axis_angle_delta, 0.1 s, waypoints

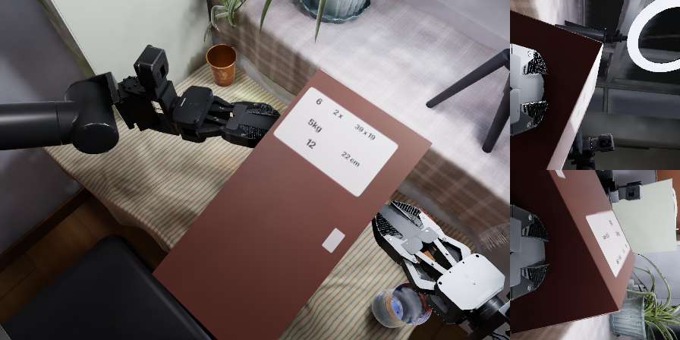R 446 -211 235, 23 94 -25, 96 -26 -10, 0. L 437 10 243, 44 -88 14, -90 -44 10, 0. Camera 189 -185 768, 30 28 -91, 68 -73 0

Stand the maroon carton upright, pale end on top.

right position: -0.7 1.1 1.8; rotation: 0.84 0.21 0.50 1.6
left position: -0.9 -1.1 2.1; rotation: -0.59 -0.75 -0.29 3.4
